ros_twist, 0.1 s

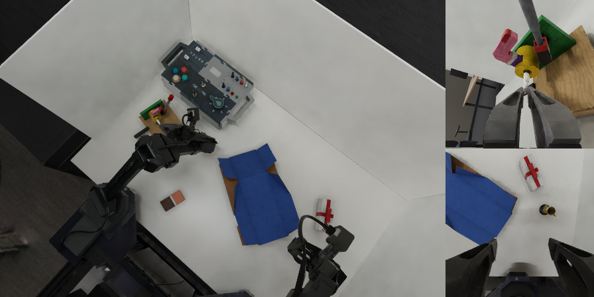R 298 -290 346, 26 0 -97, 2 -100 1, 67. L 333 356 85, -24 94 -24, 49 -10 -86, 4. Camera 205 -39 1269, 17 13 -98, 64 -77 1

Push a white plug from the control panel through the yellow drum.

right_twist: {linear: {x: 0.000, y: 0.000, z: 0.000}, angular: {x: 0.00, y: 0.00, z: 0.00}}
right_gripper: {position: 0.067}
left_twist: {linear: {x: -0.010, y: 0.014, z: -0.001}, angular: {x: 0.03, y: 0.02, z: 0.06}}
left_gripper: {position: 0.000}
